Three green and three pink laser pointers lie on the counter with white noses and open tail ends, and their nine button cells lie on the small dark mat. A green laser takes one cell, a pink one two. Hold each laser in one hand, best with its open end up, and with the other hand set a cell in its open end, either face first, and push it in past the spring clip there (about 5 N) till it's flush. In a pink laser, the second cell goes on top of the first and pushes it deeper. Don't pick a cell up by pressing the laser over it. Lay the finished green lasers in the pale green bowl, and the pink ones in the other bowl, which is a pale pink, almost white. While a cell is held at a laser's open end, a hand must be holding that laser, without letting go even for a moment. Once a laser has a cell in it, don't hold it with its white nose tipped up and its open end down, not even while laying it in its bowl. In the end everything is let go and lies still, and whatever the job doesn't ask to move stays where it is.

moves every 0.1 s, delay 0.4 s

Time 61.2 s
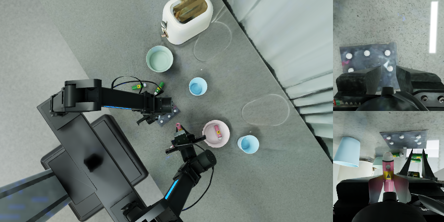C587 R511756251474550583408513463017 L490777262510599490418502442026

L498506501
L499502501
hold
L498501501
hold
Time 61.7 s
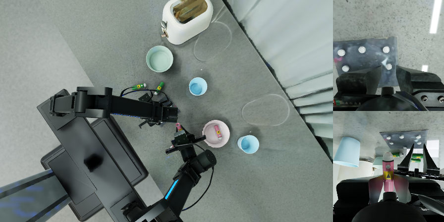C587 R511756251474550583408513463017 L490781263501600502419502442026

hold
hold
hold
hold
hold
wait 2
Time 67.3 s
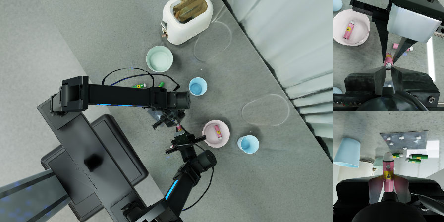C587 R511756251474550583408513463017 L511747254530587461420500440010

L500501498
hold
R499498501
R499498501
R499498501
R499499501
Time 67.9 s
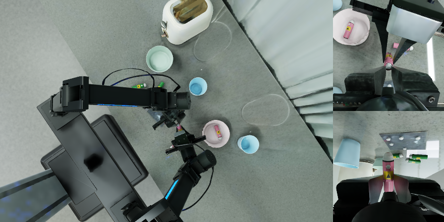C587 R511756251474550582408513463017 L511748254530587461420500440010

hold
hold
R499499501
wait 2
L498498502500501500514
L496494505500501500506
L495493505496500498500
L496492505493500495500
R502502499 L498494503489500492500
R504503498 L500494503487500490500
R504503498498502499490 L500494502486500490500
R504503498498502499490 L500494502487500491500
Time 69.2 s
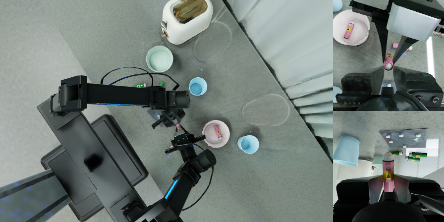C587 R510755252472548583408513462017 L510746255532585458420500440016

R504503498498502499490 L501494502492500494500
R503503498 L500494502497499497500
R502503498 L500495503
R501503499 L500496504
R501502499 L500496505
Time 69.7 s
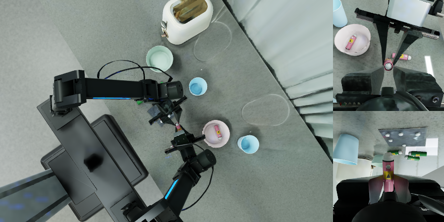C587 R510755252473548583408513462017 L510746255541571443420499441016

R500502499 L500496505
L500498504
L500499504
L499500503
hold
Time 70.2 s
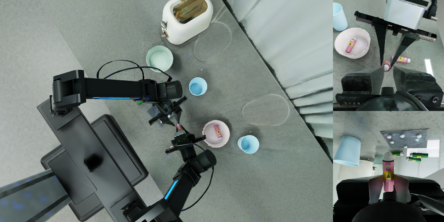C587 R511755251474549583408514463017 L510745254542570442420500441016

hold
hold
hold
L501501499500500500491
L502503497500500500491
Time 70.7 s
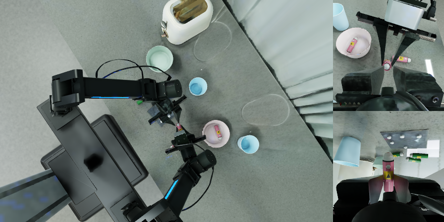C587 R511756251474549583408514463017 L510745255543570443420500440016

L502504497
L502505497
L502506497
L502507496
L502513494
L503519492
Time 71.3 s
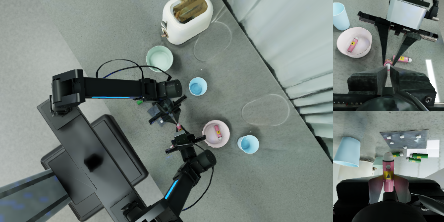C587 R511756251474549583408513463017 L510745255543570443420500440004

R499498501 L503524490
R497494503503497501490 L502527489
R496491505504497501490 L500521493
R494487507506495501490 L497516495501501503500
R493485509508495501490 L496513497502500503500
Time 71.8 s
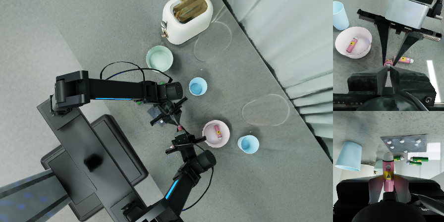C587 R512758250477553581407512465017 L512749253544569442420501440004

R492484509508495501490 L496513497502500503500
R492484509508495501490 L496513497502500503500
R492485509508494501490 L496513497502500504500
R492485509508494501490 L495513497502500504500
R491485509508494501490 L495513497502500504500
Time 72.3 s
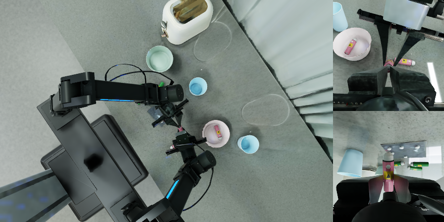C587 R513760249479556580406511467017 L513751252545567441420501440004

R492485509508494501490 L492495504502500504500
R492485509508494501490 L489477510502500504500
R494488507507496501490 L488473512502501503500
L490478510
R503510494495503500490 L485493517504501503500
R506514493493505500490 L480502526507501504500
R507513494493505499490 L473526535511501507500
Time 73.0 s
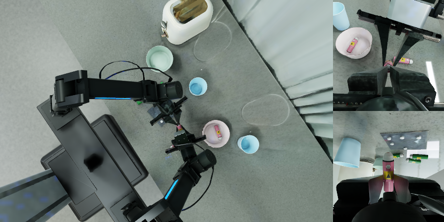C587 R510753253472546584409515461017 L511744256543570443421499439004

R505509496495503499490 L468545537513501509500
R511505495494502499490 L469555534513501509500
R518503493493501498490 L473557531512502508500
R533502490485501495490 L481549525508502504500
R544503486477501494490 L485542522505501501500
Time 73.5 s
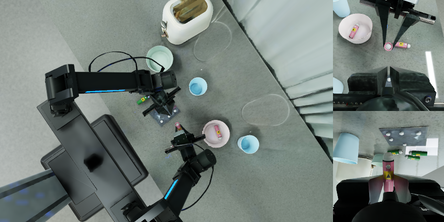C587 R510755252473549583408514462017 L501750268537579451421499439004

R550504485469501493490 L491529514
R551506483463502493490 L495521510
R546507485462502493490 L499510504
R542508485463503494490 L499505501
R534512487466503494490
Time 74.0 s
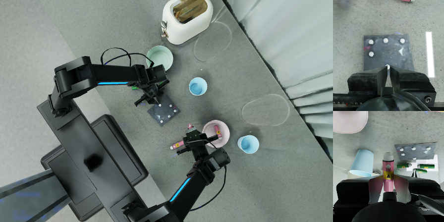C587 R526755249479567572408512462017 L491770278530587460421499439004

R529515488468504494490
R517524491476503496490
R510531493483503497490
R504536496491502499490
R501537500496501499490
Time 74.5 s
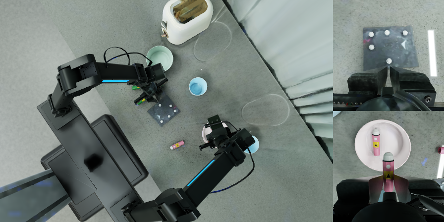C587 R549757245493596527407503463017 L490774280531587461420501439004

R500532503
R500528504
R500519503
R500515502
R500508501
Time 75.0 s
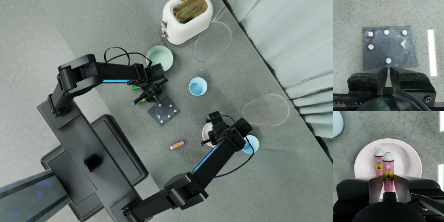C587 R552774243496600507406499465017 L490774280530587461420501440004

R499504500
R499502500
R499502500
hold
hold
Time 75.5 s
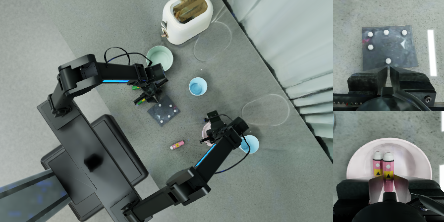C587 R552779244497600508406500465017 L490774280530587461420501440004

R499501500499500500514
R500501500500500500506
hold
hold
hold
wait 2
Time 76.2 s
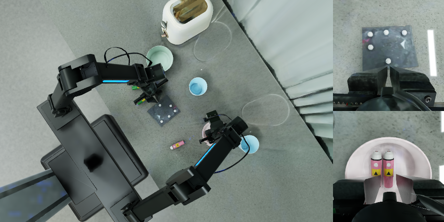C587 R552780244497600507406499465024 L490774280530587461420501440004

R500491499
R499482498
R495467496
R492457495500502500500
R486462493498519502500
R480473491497536503500
R475484489495552504500
R474488489494561503500
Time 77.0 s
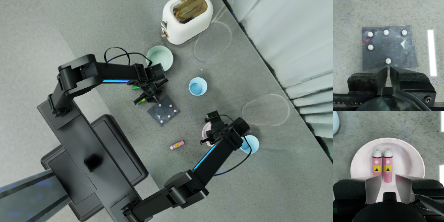C587 R552770243498600508406501466023 L490774280530587461420501440004

R471499488495565502500
R469508487495565500500
R471517488496557499500
R473522489497550497500
R477524490498537497500
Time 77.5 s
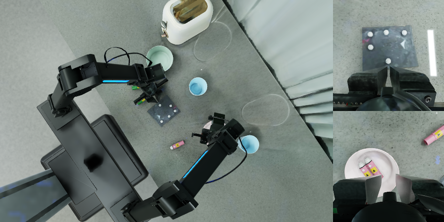C587 R539762239497600503409496540023 L490774280530587461420501440004

R481522492499526496500
R489516495500514496500
R494511497500507497500
R500505498500502497500
R501501499
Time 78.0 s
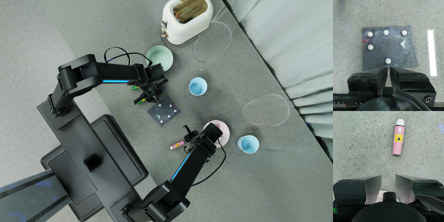C587 R525773234497600499455499589023 L490774280530587461420501440004

R502499499
R502498499
R503498498
R502498498
R502499499
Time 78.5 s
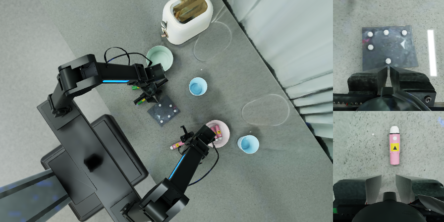C587 R523776233498600500460499592023 L490774280530587461420501440004

hold
hold
hold
R493500500500500500511 L503500497504500503522
R485500499500500500511 L505501493507500506522
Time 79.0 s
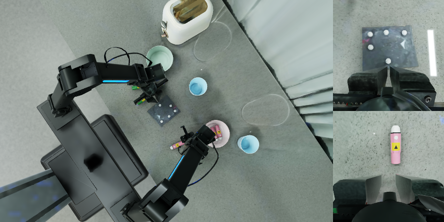C587 R523776233499600499460501592023 L490774280530587461420501440004

R477503498500500500507 L506504493516500511513
R474506498 L504506495522499516500
R482512499 L501508499524498517500
R493517500 L497508503523498517500
R500517500 L495509506519498514500
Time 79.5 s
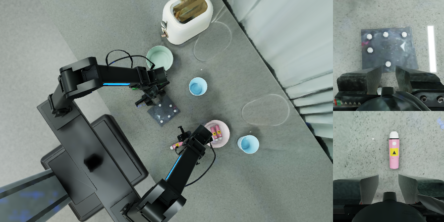C587 R518776233500600499460501592034 L492774277525591468419501441025

R500516500 L495508507516498511500
R501509500 L496508506509498506500
R500504499 L497509505505498503500
L499506505502498501500
L500502504
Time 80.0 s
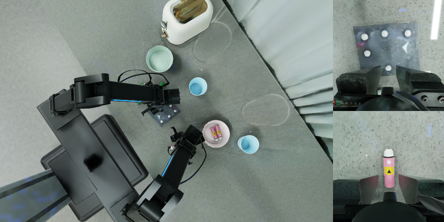C587 R514783232500600499460501592034 L493779275503600498418502443026

L500500504
L500499504
L499500504
L499500504
L500499503
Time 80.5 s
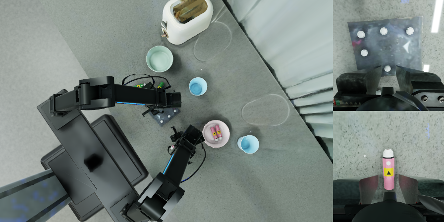C587 R513784232500600499460501592034 L493781275501600501419502442026

hold
hold
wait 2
R500500500500501500466 L500500500500500500474
R500500500500500500466 L500500500500500500474
R500500500500500500480 L500500500500500500487
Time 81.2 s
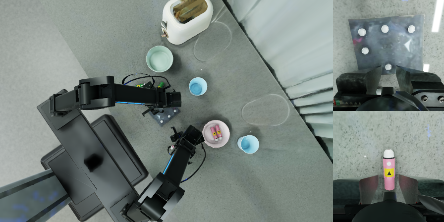C587 R513784232500600499460501592034 L493781276501600502419502441026

R500500500500500500484 L500500500500500500491
R500500500500500500484 L500500500500500500491
R500500500500500500484 L500500500500500500491
hold
hold
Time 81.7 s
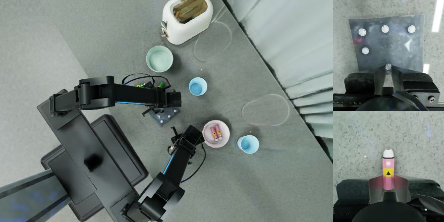C587 R513784232500600499461501592017 L493781276501600502419502441010

R500491501
R500482502
R501474505504487501490 L500492499
R501470508508474501490 L501483499
R501470513517459502490 L506467494494501496490
R500470516525450501490 L511456488489501492490
R499472519532446498490 L517448480482501488490
R500472521535446494490 L521445475478501485491
R500473525539448488490 L522449471477501485491
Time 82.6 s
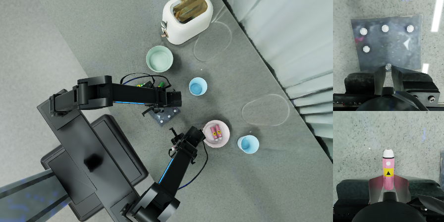C587 R514773234499600508438493578017 L493775276502600501419502441010

R497474526542450484490 L523454470478501485490
R495476526542457481490 L522467470482501489491
R494477526542463480490 L523475472487501491491
R493481525537474484490 L518486477493501495491
R493484523533482489490 L513494480496501497491
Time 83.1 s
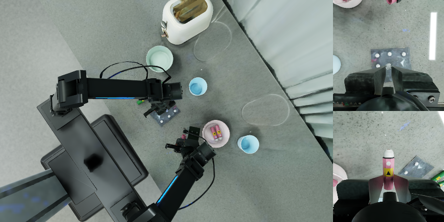C587 R515762240484584551402480502017 L502752267523593471420501440010

R492488519523490495490 L507499488
R492490517515495499490 L504499494
R494492511508497501490 L503498497
R495494506505498501490 L503498497
R496495503503498502490 L502498497
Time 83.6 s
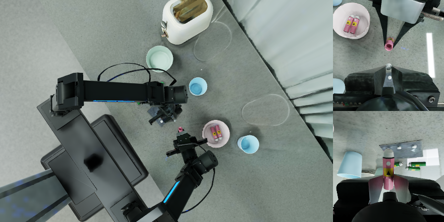C587 R512758248476556580407511465017 L508746258529588462420501441010

R497495503503498502490 L502498497
R496494503503498502490 L502498497
R497494503503498501490 L501499498
R498495502
R499497501
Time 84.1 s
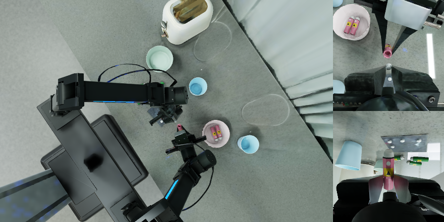C587 R512757251476552582408513464017 L509746258529588462420501441010

R499498501
hold
hold
hold
hold
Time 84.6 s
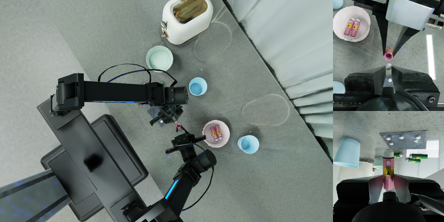C587 R511756251474550583408513463017 L509746258530587461419501441010

L504501494
L507503488
L505505490
L501507497
L500507502
L499509502
L500507501
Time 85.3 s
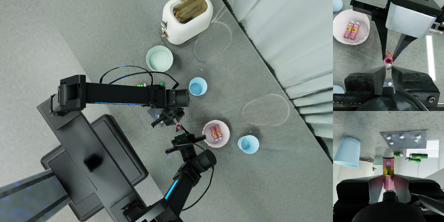C587 R511756251474550583408513463017 L511746254530587460419501442010

L500505500
L500504499
L501503499
L502503499
L501503498
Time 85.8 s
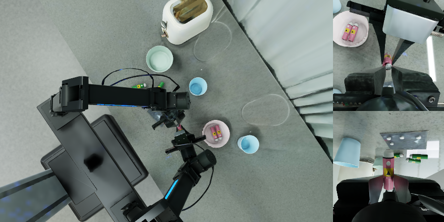C587 R511756251475550582408513463017 L511748254530586460419501441010

L500502498
L500502498
L500502499
L500502499
L500502498
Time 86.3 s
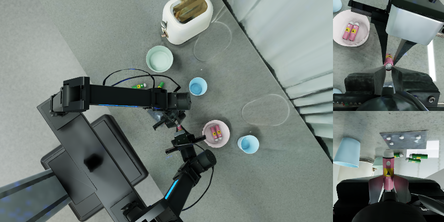C587 R511756251474550583408513463017 L512748254530587461420501440010

L500502499
L500502499
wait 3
L498498501500500500514
L497495504500500500506
L496493504496500498500
L495493503492500497500
R503501500 L497493501488500493500
R504502499 L499493501486500491500
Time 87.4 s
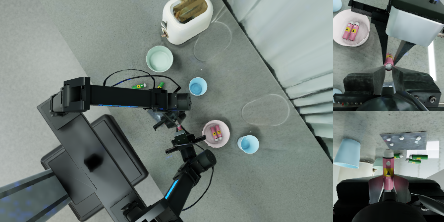C587 R511756251474550583408513463017 L512748254531587462420502440018

R504502499 L500493501486500490500
R503503499 L500494500487500491500
R503503498 L501494500492500494500
R503503498 L501494500496500497500
R502503499 L500494502
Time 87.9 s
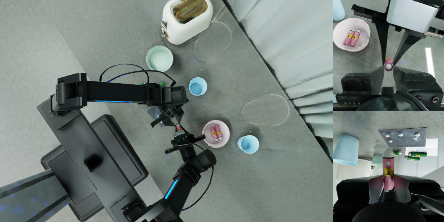C587 R510755252472548583408513462017 L511747254539576448420500440016

R500502499 L499496502
L499496502
L499496503
L499496502
L499499502
